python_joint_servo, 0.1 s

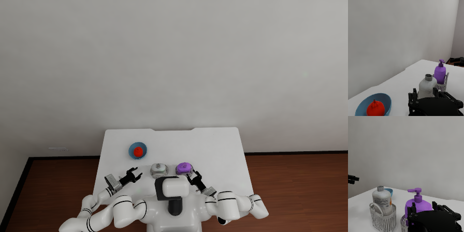R joints 1 83 -14 97 -103 -76 -49, 236 -122 202, 85 50 -18, 50 -86 -1, 48. L joints 20 -68 126 85 9 55 -40, 258 232 232, 62 -72 -31, -76 -64 -2, 47. Camera -105 20 1464, 54 -3 -84, -5 -100 1
right.servo_j([0.024, 1.454, -0.238, 1.689, -1.790, -1.321, -0.856])
right.gripper.move(0.048)
left.servo_j([0.342, -1.186, 2.192, 1.477, 0.149, 0.953, -0.701])
left.gripper.move(0.047)

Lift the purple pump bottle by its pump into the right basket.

right.servo_j([0.015, 1.449, -0.245, 1.691, -1.800, -1.331, -0.857])
left.gripper.move(0.049)
